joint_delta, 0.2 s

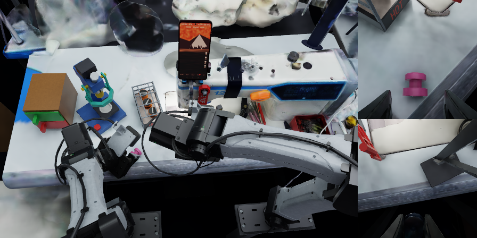R joints 64 81 67 -68 22 73, 169 -3 158, 39 -6 -92, -17 -99 0, 20. L joints 22 57 23 -38 36 60, 203 186 63, 45 -46 -77, -70 -72 2, 49. Camera -105 65 826, 47 -4 -88, -8 -100 0

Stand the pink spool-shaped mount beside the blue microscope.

R500500500500500500498 L669566420621757699501
